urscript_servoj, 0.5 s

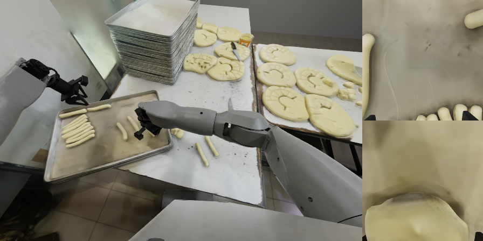R joints -59 1 91 69 27 -18 79, 480 245 76, 1 0 -100, 57 82 0, 66. L joints 26 71 -25 -79 1 21 82, 558 584 250, 11 -25 -96, -90 -43 0, 56. Torso joints -68. Base. Head 2 60. Camera 156 65 765, 50 2 -87, 4 -100 0
servoj([-1.0298, 0.0210, 1.5930, 1.2105, 0.4671, -0.3162, 1.3738]) # right
rq_move(69) # right
servoj([0.4476, 1.2479, -0.4409, -1.3720, 0.0111, 0.3681, 1.4294]) # left
rq_move(95) # left
set_torso([-0.068])
set_base([0.000, 0.000, 0.0000])
set_head([0.0433, 1.0536])

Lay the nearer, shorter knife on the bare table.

servoj([-1.0703, -0.0108, 1.5644, 1.2992, 0.4515, -0.3340, 1.4225]) # right
rq_move(65) # right
rq_move(93) # left
set_base([0.000, 0.000, -0.0002])
set_head([0.0404, 1.0545])
